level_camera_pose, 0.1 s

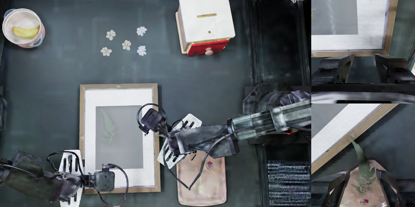R 96 752 -4, 3 100 0, 59 -1 80, 46. L -191 772 -99, 1 100 -1, 2 -1 -100, 37. Camera 810, 4 99 14, 100 -4 0
R524688249503600500559499580046 L452693225501600499502499400037

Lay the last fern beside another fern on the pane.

R515686252501600500575500566042 L452694225500600499502499400036
